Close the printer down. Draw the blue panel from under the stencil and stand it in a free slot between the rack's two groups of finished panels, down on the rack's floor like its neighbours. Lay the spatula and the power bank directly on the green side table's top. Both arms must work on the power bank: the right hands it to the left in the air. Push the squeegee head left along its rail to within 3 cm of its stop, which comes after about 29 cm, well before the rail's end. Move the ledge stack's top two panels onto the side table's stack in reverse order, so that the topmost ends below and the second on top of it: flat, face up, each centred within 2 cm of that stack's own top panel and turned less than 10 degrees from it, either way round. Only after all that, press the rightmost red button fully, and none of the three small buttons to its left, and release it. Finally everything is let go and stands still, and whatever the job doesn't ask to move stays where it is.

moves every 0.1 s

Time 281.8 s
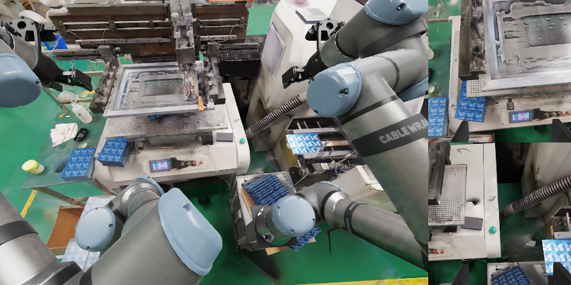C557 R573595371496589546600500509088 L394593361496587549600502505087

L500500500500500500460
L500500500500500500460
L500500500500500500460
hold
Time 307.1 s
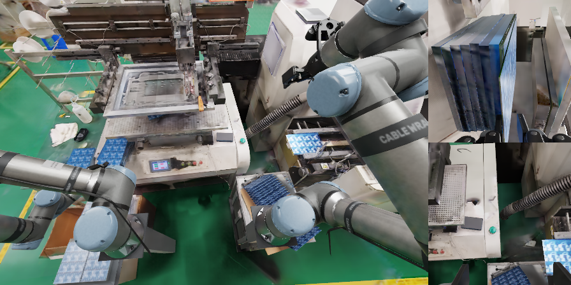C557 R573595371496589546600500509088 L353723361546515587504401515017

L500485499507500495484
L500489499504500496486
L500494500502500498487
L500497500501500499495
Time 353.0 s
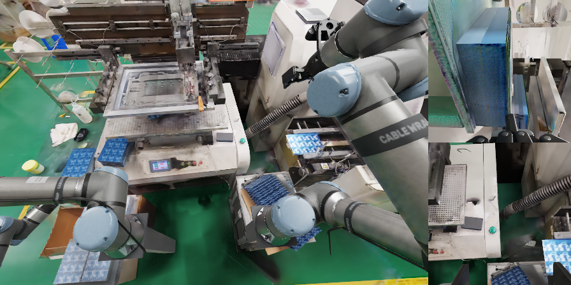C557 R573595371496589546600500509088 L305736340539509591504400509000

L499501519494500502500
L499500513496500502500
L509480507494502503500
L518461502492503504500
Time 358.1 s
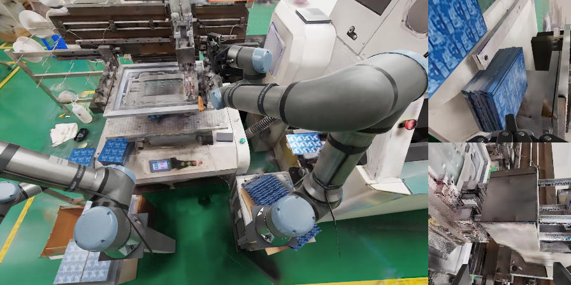C557 R491605443432528568483404522088 L325711351547544577523410538000

R494503500505497498500
R497501500503498499500
R498500500
hold
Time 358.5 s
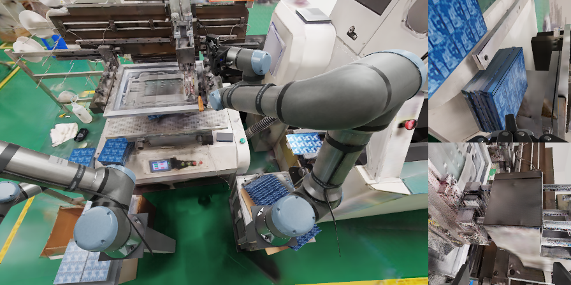C557 R490606443431526567481403518088 L325711351547544577523410538000

hold
hold
R496500500500501500460
R492500499500501500460
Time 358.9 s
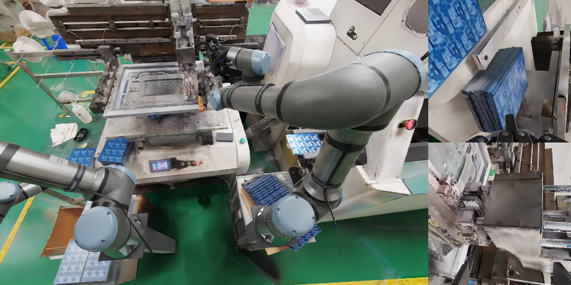C557 R489605443431526567481403518088 L325711351547544577523410538000

R488500499499501500460
R486500498
R485500498499500500460
R484501498499500500464
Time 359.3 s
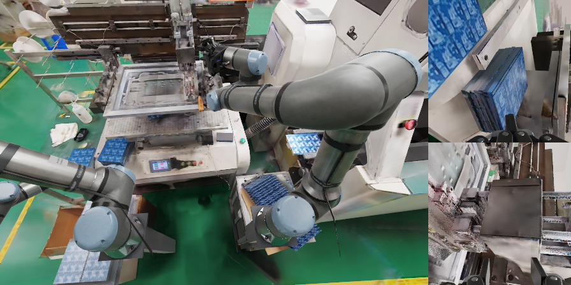C557 R486605442431526568481403518048 L325711351547544577523410538000

R486501499500500500477
R488501499500500500477
R490501499500500500485
R491500499
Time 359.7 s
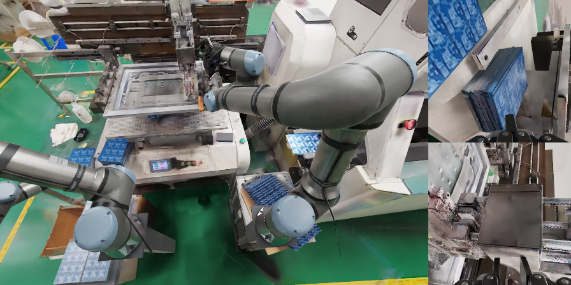C557 R484605442431526568481403518024 L325711351547544577523410538000

R491500498
R489500497
R500500500500500500500
hold
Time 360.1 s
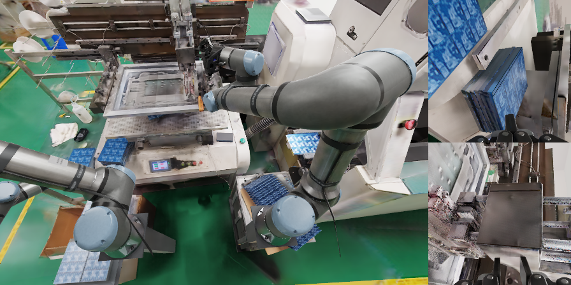C557 R484605443432526568481403518024 L325711351547544577523410538000

R505500499
R510500498
R511500498
R510501498
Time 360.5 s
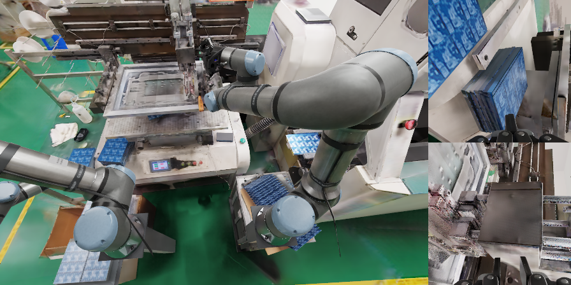C557 R485605442431526568481403518024 L325711351547544577523410538000

R508500499
R505500499
R503500499
R502500499
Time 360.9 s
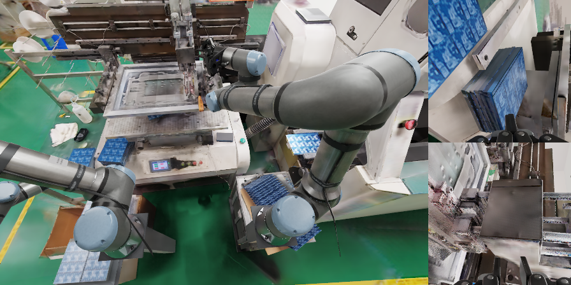C557 R486605442431526568481403518024 L325711351547544577523410538000

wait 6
R496501501
R491501501499499500500
R489501500
R486501500
R487500500
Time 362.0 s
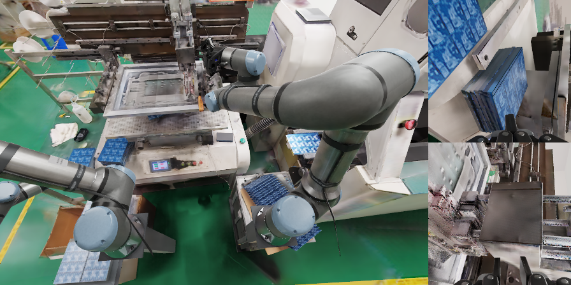C557 R485605442431526568481404518024 L325711351547544577523410538000

R489500499
R490500499
R490500499
R488500498
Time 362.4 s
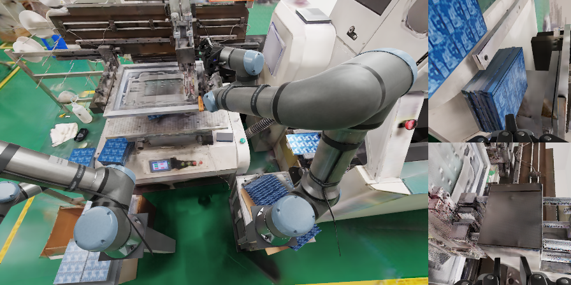C557 R484605442432526568481404519024 L325711351547544577523410538000

R487500498
R486500497
R486500497
R486500497
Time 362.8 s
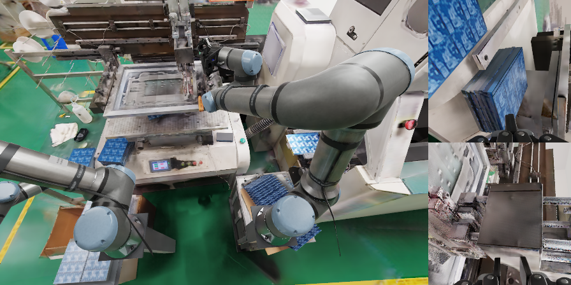C557 R482605442432526568481404519024 L325711351547544577523410538000

R485500497
R483500497
R482500496
R480500496
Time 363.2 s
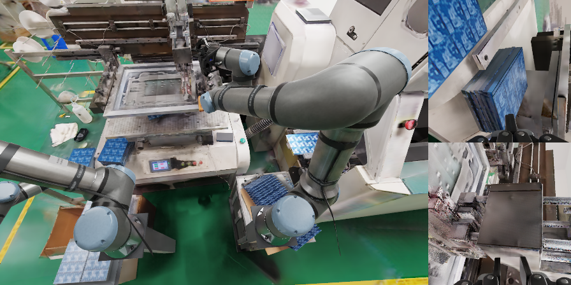C557 R480605442432526568481404519024 L325711351547544577523410538000

R500500500500500500500
hold
R506500499
R507500499
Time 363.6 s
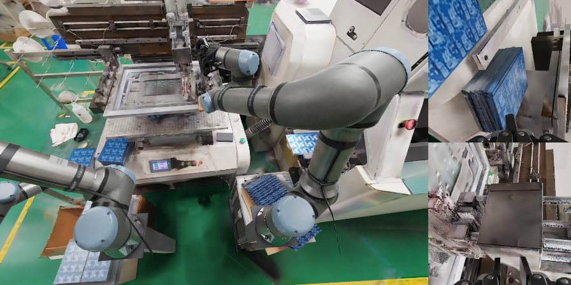C557 R480605442432527568481404519024 L325711351547544577523410538000

R507500499
R507499499
R504499499
R502499499
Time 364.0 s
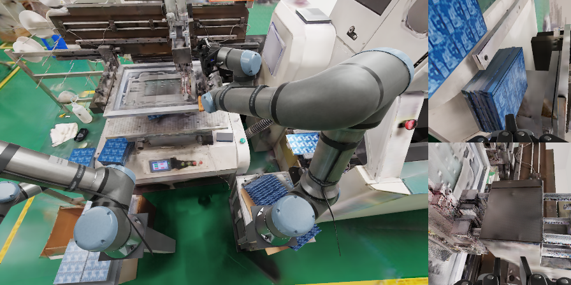C557 R481606442432527568481404519024 L325711351547544577523410538000

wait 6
R497501500
R494501500500499500500
R492501500
R491501499
R490501499
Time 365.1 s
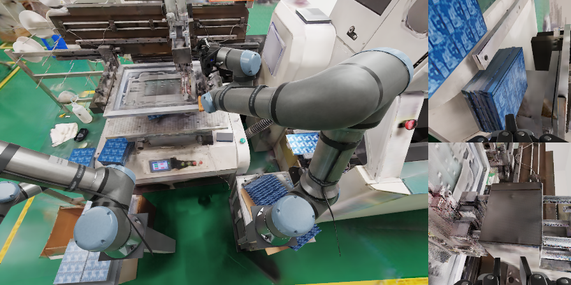C557 R480605441431526568481404518024 L325711351547544577523410538000

R491501499
R491501500
R491500500
R489500499
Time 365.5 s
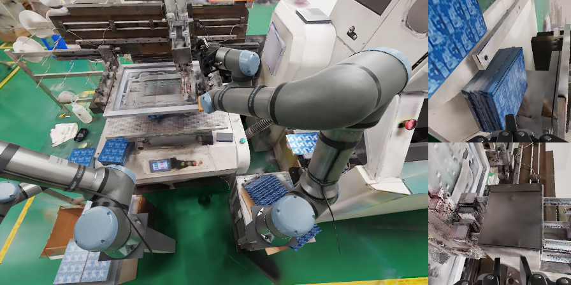C557 R480605442432526568481404518024 L325711351547544577523410538000

R488500498
R500500500500500500500
hold
R505500499
R510500498
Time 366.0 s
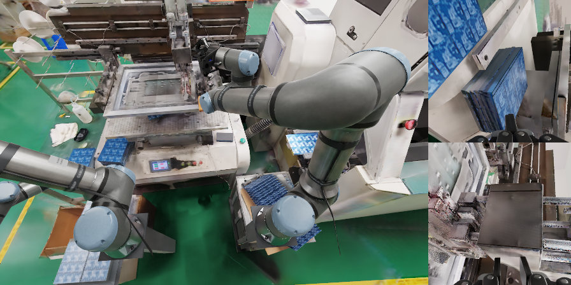C557 R480605442432526568481404518024 L325711351547544577523410538000

R510500498
R510500499
R506500499
R503500500
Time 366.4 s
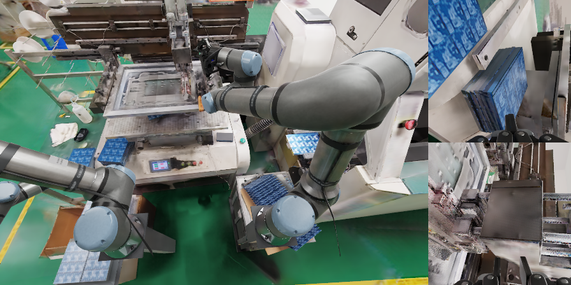C557 R482605441432526568481403518024 L325711351547544577523410538000

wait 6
R497501500
R494501500500499501500
R492501500
R491501500
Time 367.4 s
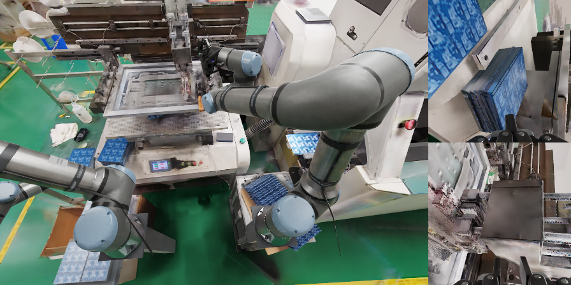C557 R482606441432526568481403518024 L325711351547544577523410538000

R490500500
R491500500
R491500500
R491500500
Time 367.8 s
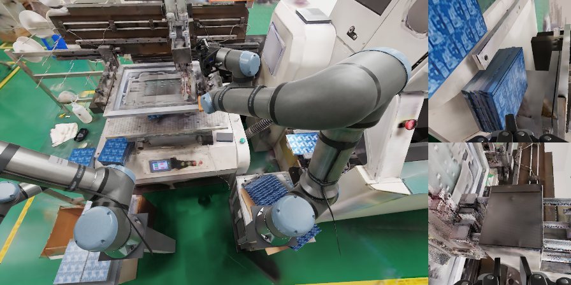C557 R480606441431526568482403518024 L325711351547544577523410538000

R491500499
R491500499
R488500498
R486500497
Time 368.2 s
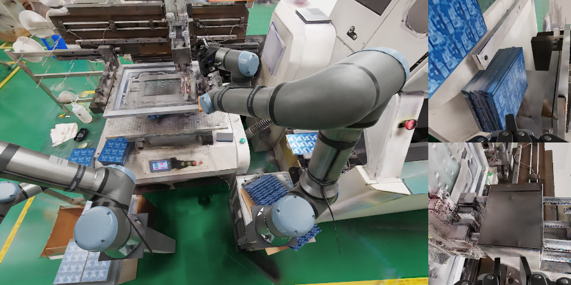C557 R479606442432526569482403518024 L325711351547544577523410538000

R483500496
R482500496
R480500496
R479500496
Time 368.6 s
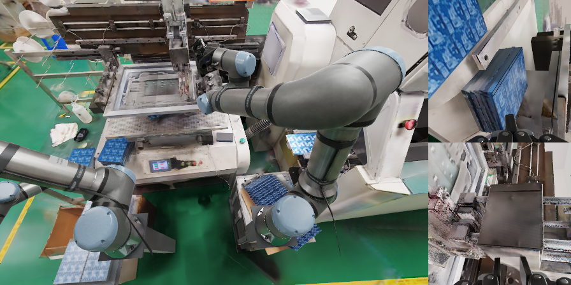C557 R476606442432526569482403518024 L325711351547544577523410538000

R478500496
R477500496
R477500496
R477500496
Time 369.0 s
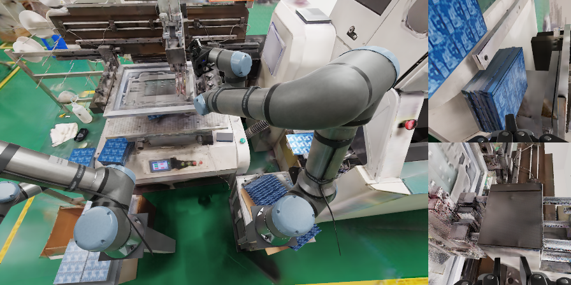C557 R473605441432526569482403518024 L325711351547544577523410538000

R477500496
R477500496
R477500496
R477501495
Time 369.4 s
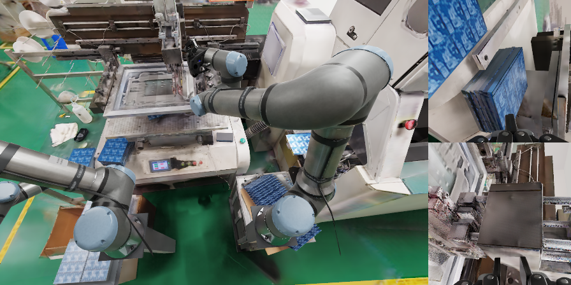C557 R469605441432526569482403518024 L325711351547544577523410538000

R477501495
R478501495
R477501495
R477501495
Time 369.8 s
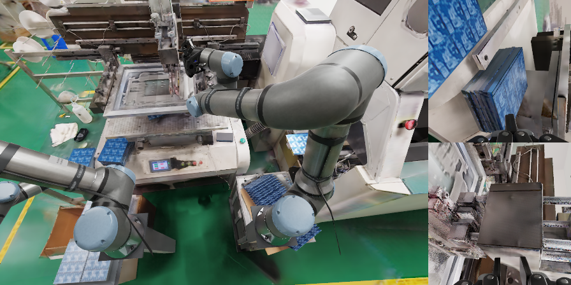C557 R465605440432525569482403518024 L325711351547544577523410538000

R477501495
R477501495
R477501495
R477501495
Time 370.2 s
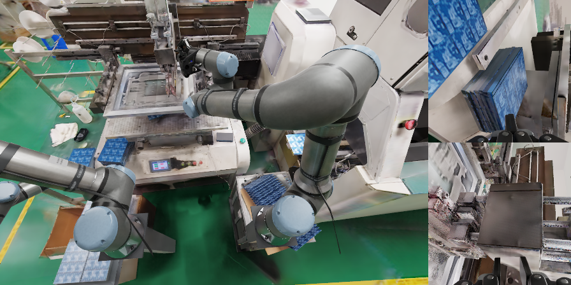C557 R461605440432525569482403518024 L325711351547544577523410538000

R477501495
R477501495
R477501495
R477501495
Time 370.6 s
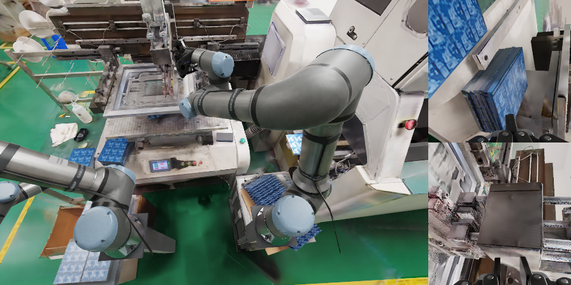C557 R457605439432525569482403518024 L325711351547544577523410538000

R481501496
R482501496
R482501496
R483501496
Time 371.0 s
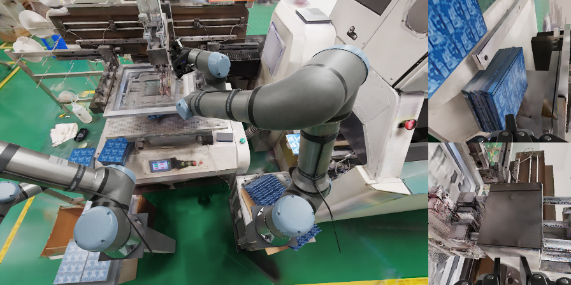C557 R454605439432525569482403518024 L325711351547544577523410538000

R483501496
R484501496
R485501496
R486501496
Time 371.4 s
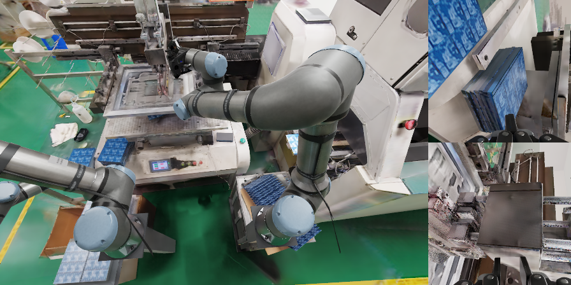C557 R451605439432525569482403518024 L325711351547544577523410538000

R487501496
R487501496
R487501496
R488501496
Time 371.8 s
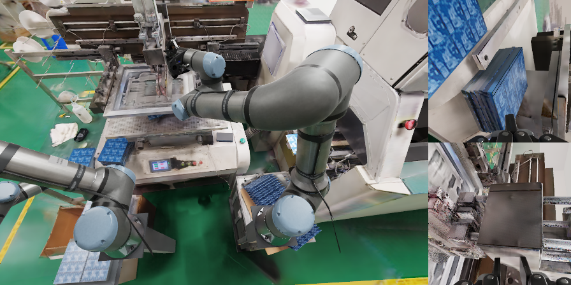C557 R450605439432525569482403518024 L325711351547544577523410538000

R488501496
R489501497
R490501497
R490501497
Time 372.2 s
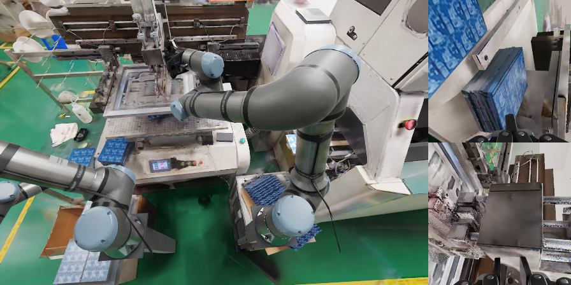C557 R448605439432525569482403518024 L325711351547544577523410538000

R490501497
R490501497
R490501496
R490501496
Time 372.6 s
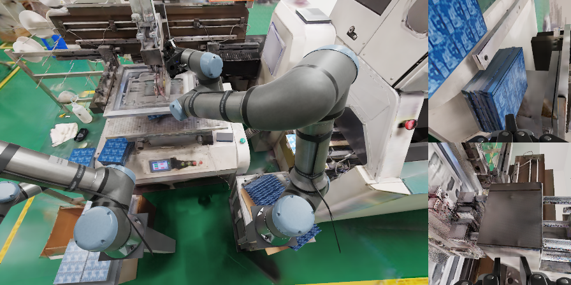C557 R447605439432525569482403518024 L325711351547544577523410538000

R490501496
R490501496
R489501496
R490501496
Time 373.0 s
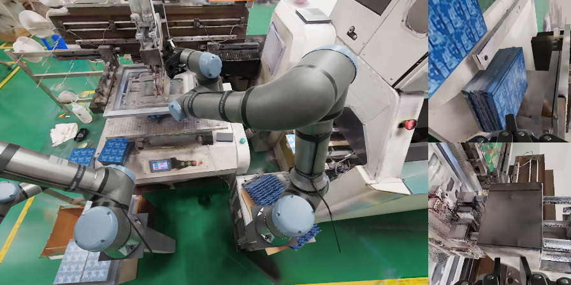C557 R447605438432525569482403518024 L325711351547544577523410538000

R491501496
R492501497
R493501497
R493501497
R494501497
R494501497
R494501497
R494501497
R490501496
R486501496
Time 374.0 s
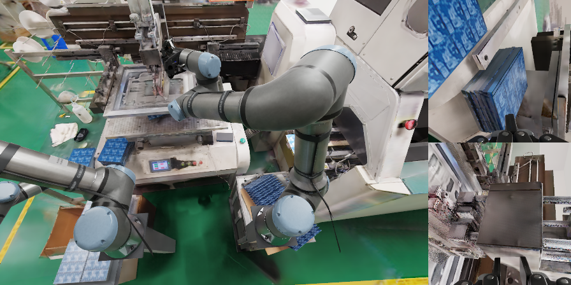C557 R446605438432525569482403518024 L325711351547544577523410538000

R482501495
R480501495
R478501495
R478501495
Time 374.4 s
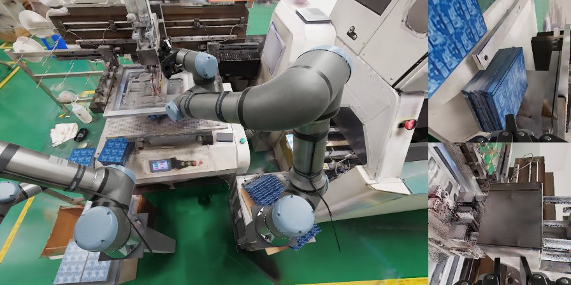C557 R443605438432525569482403518024 L325711351547544577523410538000

R477501495
R477501495
R477501495
R477501495
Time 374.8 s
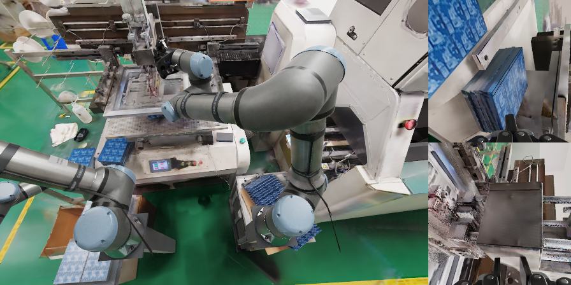C557 R439605438432525569482403518024 L325711351547544577523410538000

R477501495
R478501494
R478501494
R478501494
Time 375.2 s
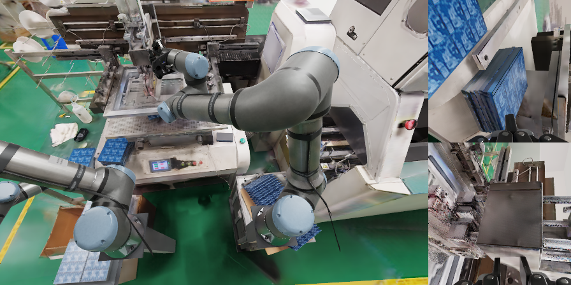C557 R435605437432525569482403518024 L325711351547544577523410538000

R477501494
R477501494
R477501494
R477501494
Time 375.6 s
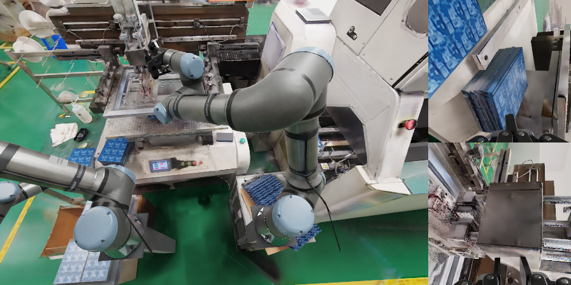C557 R431605437432526569482403518024 L325711351547544577523410538000

R477501494
R477501494
R477501494
R477501494
